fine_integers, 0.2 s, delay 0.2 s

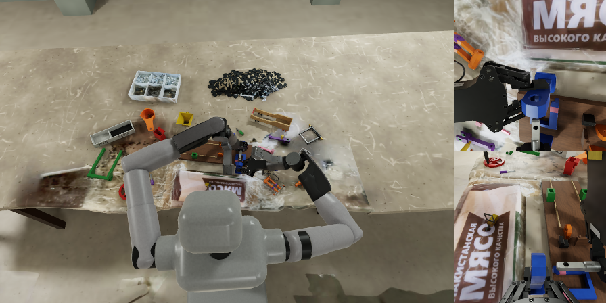R 388 -95 50, 16 86 -49, 98 -19 0, 16. L 466 -105 86, 19 -36 -91, 17 93 -33, 32. Camera -122 -22 1145, 48 -1 -88, -5 -100 -1
38765,-9459,5048,-17421,-14450,-10244,1614,46602,-10502,8570,1940,28694,-5182,3158

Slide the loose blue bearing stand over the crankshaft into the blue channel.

39838,-9586,5152,-17390,-14451,-10271,0,46599,-10502,8570,1949,28693,-5177,0
